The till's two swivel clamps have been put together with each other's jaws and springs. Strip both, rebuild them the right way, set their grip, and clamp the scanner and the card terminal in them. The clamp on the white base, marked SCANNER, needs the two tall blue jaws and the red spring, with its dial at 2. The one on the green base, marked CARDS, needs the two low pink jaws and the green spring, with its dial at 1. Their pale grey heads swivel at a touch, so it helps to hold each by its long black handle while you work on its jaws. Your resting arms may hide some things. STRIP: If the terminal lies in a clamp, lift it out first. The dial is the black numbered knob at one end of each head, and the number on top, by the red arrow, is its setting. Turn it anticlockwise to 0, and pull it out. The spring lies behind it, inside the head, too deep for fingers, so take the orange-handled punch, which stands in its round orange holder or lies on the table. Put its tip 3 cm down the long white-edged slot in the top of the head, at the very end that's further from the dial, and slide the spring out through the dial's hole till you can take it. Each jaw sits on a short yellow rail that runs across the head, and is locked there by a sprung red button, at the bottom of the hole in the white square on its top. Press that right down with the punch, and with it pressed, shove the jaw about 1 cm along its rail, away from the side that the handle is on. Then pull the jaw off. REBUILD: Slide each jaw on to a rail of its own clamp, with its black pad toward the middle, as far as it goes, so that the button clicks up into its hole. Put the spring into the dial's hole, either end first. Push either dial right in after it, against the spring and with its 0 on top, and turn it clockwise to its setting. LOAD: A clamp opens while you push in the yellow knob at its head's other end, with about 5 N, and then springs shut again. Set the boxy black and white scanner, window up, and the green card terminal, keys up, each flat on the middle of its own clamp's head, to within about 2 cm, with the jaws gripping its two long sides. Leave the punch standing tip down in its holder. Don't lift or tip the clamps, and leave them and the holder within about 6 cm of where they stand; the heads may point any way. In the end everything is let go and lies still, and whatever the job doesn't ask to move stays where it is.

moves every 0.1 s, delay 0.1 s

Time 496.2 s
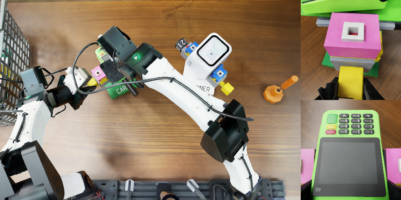C572 R472689340470586541580499560073 L450702328559560555566503425025

R501504494 L505511500497501502500
R501504494 L505511500496501502500
R501503494 L505511500496501502500
R501504494 L505511500497501502500
R502504494 L505511500497501502500
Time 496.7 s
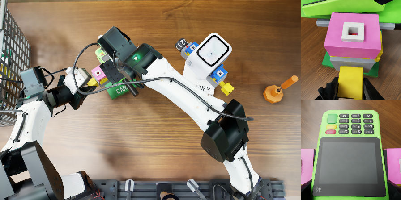C572 R472690340469586542580500560073 L450702328559560555566503425025

R502504494 L505511500496501502500
R501504494 L505511500497501502500
R501504495 L505511500497501502500
R501503496 L505511500496501502500
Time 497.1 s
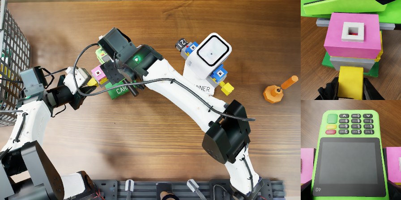C572 R473689339469585542580499559073 L450702328559560555566503425025

R500503496 L505511500496501502500
R500503497 L505511500497501502500
R500503497 L505511500497501502500
R500503497 L505511500496501502500
R500503498 L505511500496501502500
R500502498 L505511500497501502500
R500502498 L505511500497501502500
R500502499 L505511500496501502500
R500502499 L505511500497501502500
R500502500 L505511500497501502500
L505511500496501502500
L505511500496501502500
L505511500497501502500
L505511500497501502500
L505511500496501502500
L505511499496501502500
L505511500497501502500
R500502500500500500530 L505511500497501502500
R500502500500500500530 L505511500496501502500
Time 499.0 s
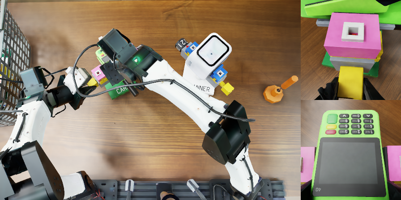C572 R473690338471586541580499560082 L450702328559560555566503425025

R499500501501500501520 L505511500496501502500
R499495506 L505511500497501502500
R500494506 L505511500497501502500
R500494506 L505511500496501502500
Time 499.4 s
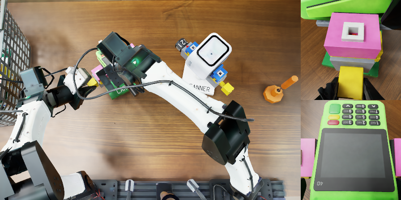C572 R473692337471587540580499560102 L450702328559560555566503425025

R501495505 L505511500496501502500
R501496504 L505511500497501502500
R501488502 L503511498497501502500
R501479501 L501510496496501502500
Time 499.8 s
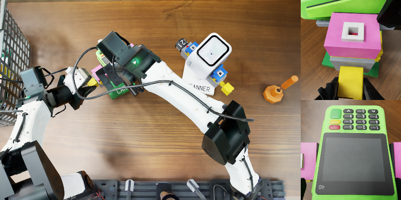C572 R472691337470586541580499560102 L450702328559560555566503425025

R500471502 L499510494497501502500
R496466505502500502500 L498509494497501502500
R496473505 L497508493497501502500
R496486504 L497508493497501502500
